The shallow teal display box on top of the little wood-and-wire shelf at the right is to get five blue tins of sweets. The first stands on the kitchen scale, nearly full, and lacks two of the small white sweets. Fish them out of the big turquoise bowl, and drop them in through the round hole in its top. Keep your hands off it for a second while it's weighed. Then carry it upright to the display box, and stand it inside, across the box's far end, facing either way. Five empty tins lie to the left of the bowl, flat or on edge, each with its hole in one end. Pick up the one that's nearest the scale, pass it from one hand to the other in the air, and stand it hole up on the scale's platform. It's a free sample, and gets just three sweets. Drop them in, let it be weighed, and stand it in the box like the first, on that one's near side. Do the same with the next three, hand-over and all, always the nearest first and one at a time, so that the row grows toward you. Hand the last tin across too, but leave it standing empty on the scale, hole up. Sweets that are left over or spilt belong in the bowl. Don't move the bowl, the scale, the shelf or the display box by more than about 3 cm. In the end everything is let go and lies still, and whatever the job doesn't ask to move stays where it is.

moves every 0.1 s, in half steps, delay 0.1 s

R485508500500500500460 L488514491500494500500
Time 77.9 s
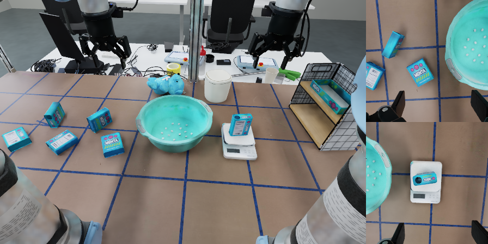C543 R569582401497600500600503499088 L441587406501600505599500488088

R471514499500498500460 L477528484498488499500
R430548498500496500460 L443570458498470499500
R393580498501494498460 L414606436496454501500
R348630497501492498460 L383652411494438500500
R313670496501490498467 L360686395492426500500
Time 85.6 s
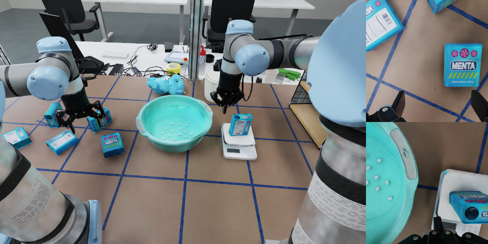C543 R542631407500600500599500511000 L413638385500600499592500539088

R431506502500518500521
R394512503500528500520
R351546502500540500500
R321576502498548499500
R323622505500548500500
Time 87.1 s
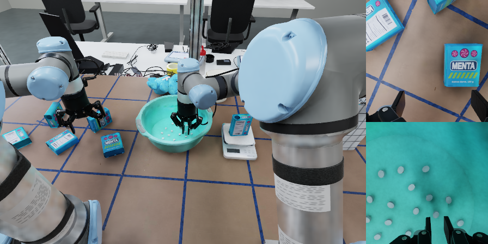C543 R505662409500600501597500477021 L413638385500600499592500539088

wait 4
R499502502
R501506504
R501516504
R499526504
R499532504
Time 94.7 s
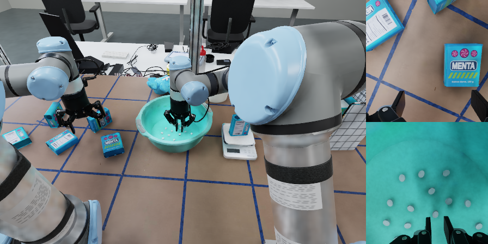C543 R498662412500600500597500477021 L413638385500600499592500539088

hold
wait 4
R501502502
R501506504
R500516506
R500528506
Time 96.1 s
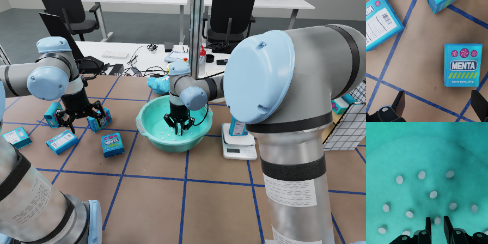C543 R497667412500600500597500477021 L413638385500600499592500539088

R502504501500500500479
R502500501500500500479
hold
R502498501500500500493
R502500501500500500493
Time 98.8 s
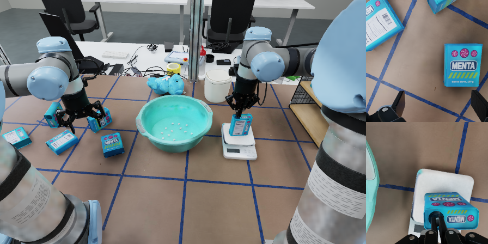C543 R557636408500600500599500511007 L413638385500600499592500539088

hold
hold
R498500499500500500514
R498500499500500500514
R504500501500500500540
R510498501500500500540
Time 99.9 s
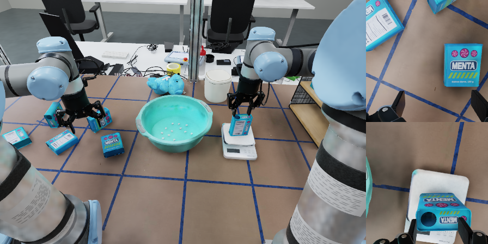C543 R561636409500600500599500511062 L413638385500600499592500539088

R512494501500500500526
R506496500500500500510
R504496501
R502496501
R502496501
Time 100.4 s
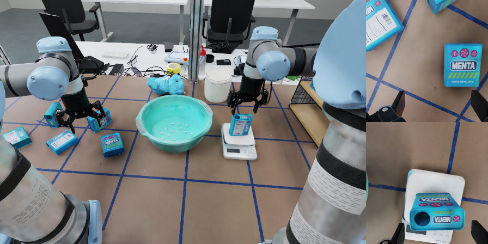C543 R562636409500600500599500511088 L413638385500600499592500539088

R500496500
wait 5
R500506500
R499510502
R499526502
R500540500
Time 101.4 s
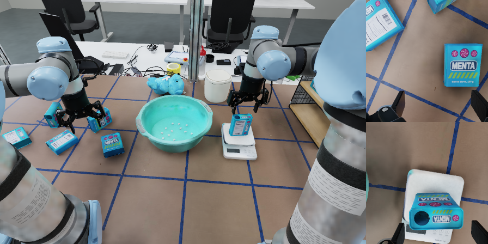C543 R563635409500600501599500511088 L413638385500600499592500539088

R499554498
R499564498
R499560498
R501554498
R501540498
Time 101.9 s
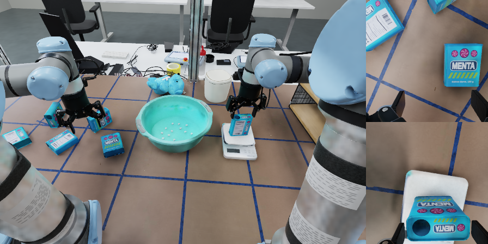C543 R562643409500600501599500511088 L413638385500600499592500539088

R501528498
R501518498498500499491
R501512498498500499491
R501504498500500500460
R501498498500500500460
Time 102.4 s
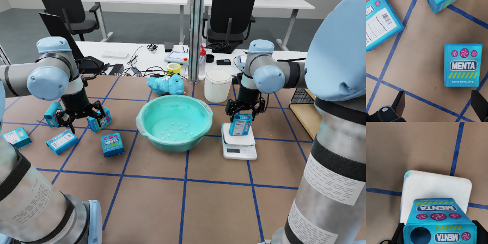C543 R563646409500600500599500511080 L413638385500600499592500539088

R500496500500500500460
R501496498500500500460
R501496498500500500460
R501496498
R501496498
R501496498
R501496498
R501496498
R501482498 L513508506
R501468498 L524516511
R514424504 L555548521
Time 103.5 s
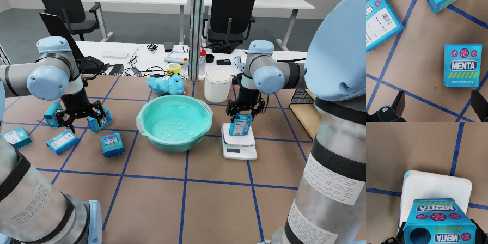C543 R563646409500600500599500511080 L413639385500600499592500539088

R526384511 L579576531
R566336524 L588600534
R603304534502502501490 L589616532
R647280547 L567600522
R680266556 L546580514
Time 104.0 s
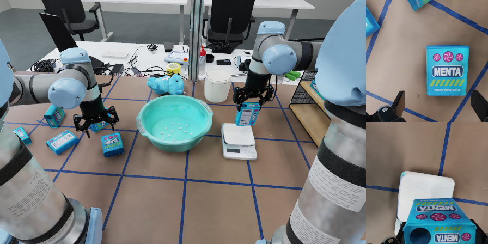C543 R571626412500600500599500511080 L425651390500600500592500539088

R701266562502504501490 L527552507
R715272563 L514532504
R721302563 L508516500
R723336563500504500490 L504510499
R725382564 L502504499
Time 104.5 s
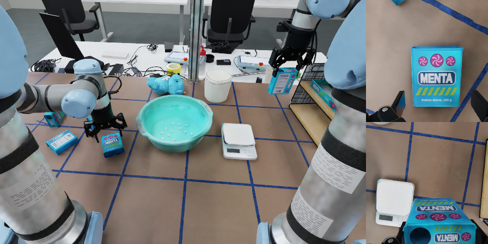C543 R599597422500600500600500509080 L428657391500600500592500539088

R725420566502504501490
R725452566
R725472566502504501490
R717484564
R709490562502504501490
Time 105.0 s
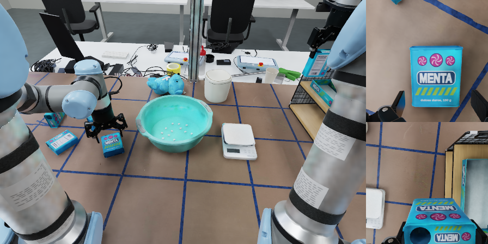C543 R636585433500600501600500507080 L428658391500600499592500539088

R679492552
R648494541
R604502528
R568510518
R539514510
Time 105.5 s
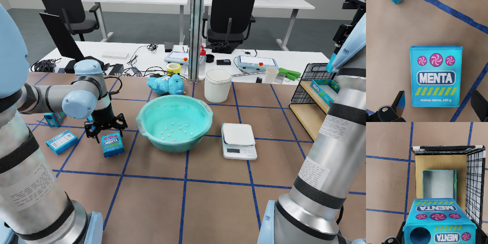C543 R659585440500600501600500506080 L428658391500600499592500539088

R519514505
R510508503
R504504499
hold
hold
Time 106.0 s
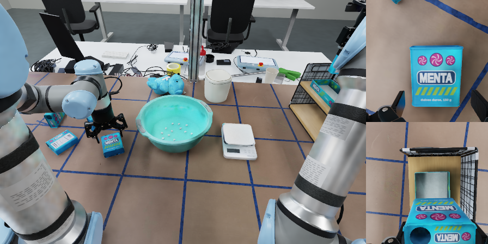C543 R662588441500600501600500506080 L428658391500600499592500539088

R499496498
R499494498
R499492498
R499492498
R500492500
R500496500
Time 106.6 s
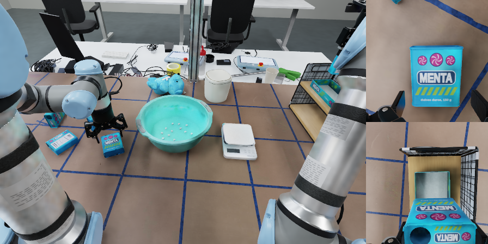C543 R662588441500600502600500506080 L428658391500600499592500539088

hold
hold
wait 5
R500502508
R500502516
R498502539
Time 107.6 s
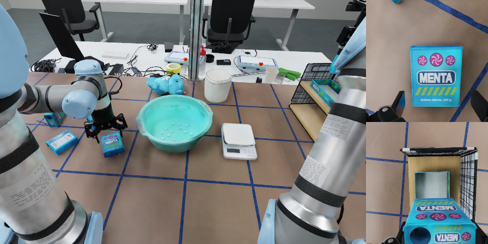C543 R662587441500600502600500506080 L428658391500600499592500539088

R495502557
R494502561498498499490
R495502559
R495512542
R497520528
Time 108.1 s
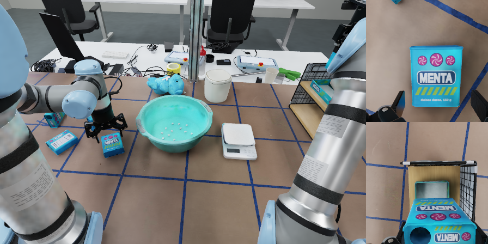C543 R661587449500600501600500507080 L428658391500600499592500539088

R498540516
R498558508
R499576504
R498586501
R498586499
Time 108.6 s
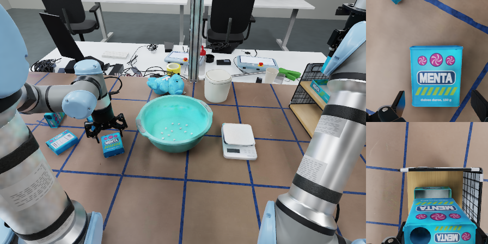C543 R661596451500600501600500507080 L428658391500600499592500539088

R498590499
R499584498
R499580498
R499566498
R498554499
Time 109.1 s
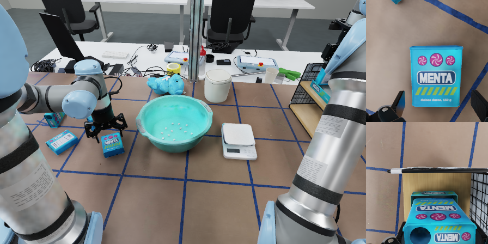C543 R661609451500600501600500507080 L428658391500600499592500539088

R498536499
R498522499
R498512499
R498504499
hold
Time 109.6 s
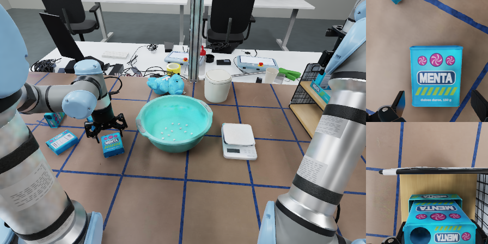C543 R661613451500600501600500507080 L428658391500600499592500539088

hold
hold
R499500498500500500514 L500506500
R499500498500500500508 L499512502
R499498498500500500508 L499528502
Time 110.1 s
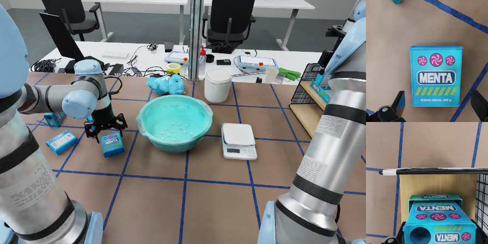C543 R661613451500600501600500507080 L428658391500600500592500539088

R499496498500500500508 L498544499
R499478498500500500505 L499560498
R498460499 L499572498
R500434500 L499570498
R500416500 L499564496
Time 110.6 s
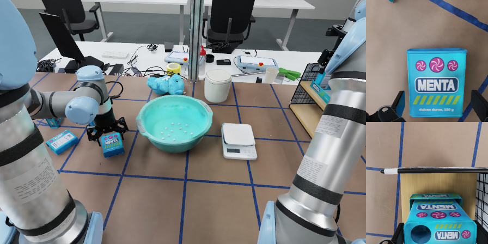C543 R661612451500600501600500507088 L428664392500600500592500538088

R500420500 L499550496
R500432500 L499536496
R500456500 L499522496500500500491
R500474500 L499512498500500500491
R500486500 L499504498500500500460
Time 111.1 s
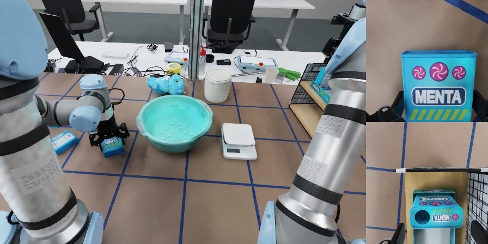C543 R661601451500600501600500507088 L428671392500600500592500538088

R500494500 L499500498500500500460
L499498498500500500460
L499498496500500500460
L499498496500500500460
L499498496500500500460
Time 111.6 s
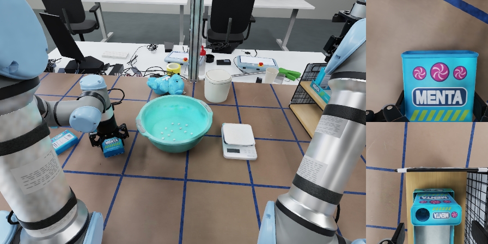C543 R661599451500600501600500507088 L428671392500600500592500538081

hold
hold
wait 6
R487498494498504501500 L499486502
R474498489497508503500 L499472502
R432498474492522508500 L503430503500502500490
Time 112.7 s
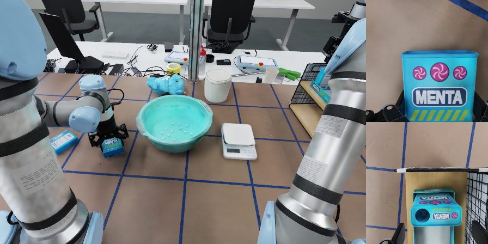C543 R661600451500600501600500506088 L428670391500600500592500538081

R396496462486534513500 L505392503501504498490
R351496446481548518500 L526346505501524490490
R319496433477558523500 L548310505500544484490
R296496425474566526500 L583290508504578470490
R285496420472570528500 L614280507509606459490
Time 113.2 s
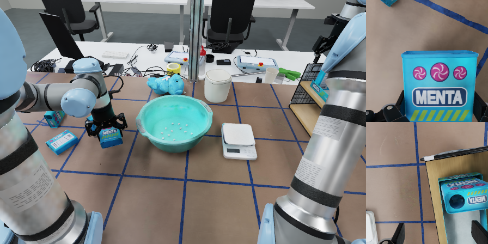C543 R641600444490599493598508484088 L431650392505600499596496527081

R278496418472572528500 L641298508519628451490
R276496416470572529500 L657318509528642443490
R274496415470572529500 L667362509539648440490
R274494415470572529500 L673400511547652438490
R274494415470572529500 L675436511560650437490
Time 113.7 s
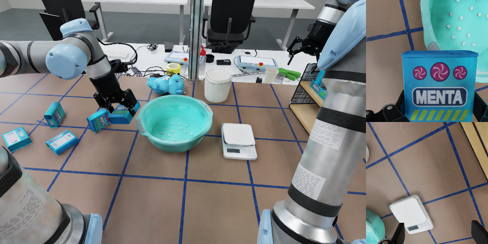C543 R608600432471595486583517447088 L453624393532595498586470458081

R274494417470574529500 L675462511569646436490
R274496417470574529500 L675478511575638437490
R274496417472574528500 L673486513580630439490
R274496417471574530500 L665494509575608445490
R274496417471572530500 L657496509568590454490
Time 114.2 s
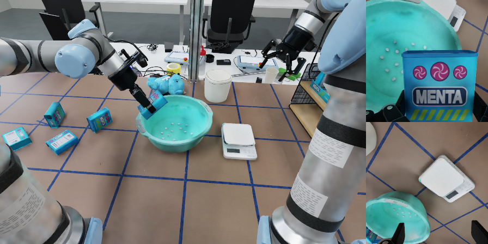C543 R577600421454588486557517420088 L476619395557582497530476408081

R274496417471572530500 L631498506550562466490
R276496418471572530500 L606500505535542476490
R276496418472570528500 L574500501521524485490
R276496418472568528500 L549500501510514492490
R283496420475558524500 L529500499505508495490
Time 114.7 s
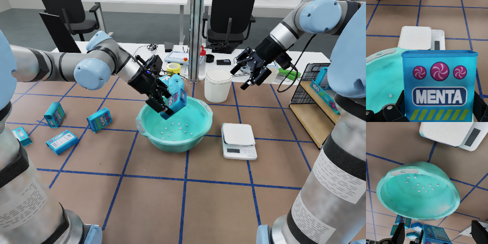C543 R540600408436577496517509402088 L495619396570571496496499400081

R291496422480548522500 L516500500
R323508432486534515500 L510500501
R350518442491522510500 L506500500
R395522458494512507500 L506500502
R429522471497506503500 L504500501
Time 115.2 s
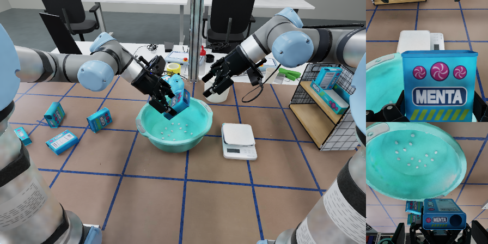C543 R513601398430571504496501400088 L497619396571571495494500400081

R460516481
R478510490
R489506495
R495502497
hold
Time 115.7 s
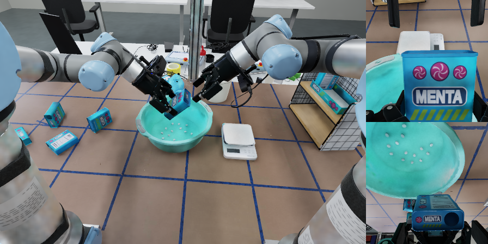C543 R508603396430571504494500400088 L497619396571570495494500400081

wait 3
R492500498501500502500
R486502498
R476512498
R467524500
R458536501
